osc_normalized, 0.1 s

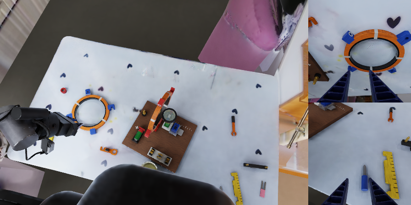R 117 -294 73, 79 27 -55, 37 -93 8, 35. L 289 347 117, 31 -17 -94, 32 94 -6, 34. Camera 140 -12 915, 36 8 -93, 23 -97 0

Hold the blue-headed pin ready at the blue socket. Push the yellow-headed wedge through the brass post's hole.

[-0.010, -0.013, -0.006, 0.004, 0.011, -0.012, 0.32, -0.041, 0.071, -0.024, 0.001, 0.011, 0.055, 0.33]
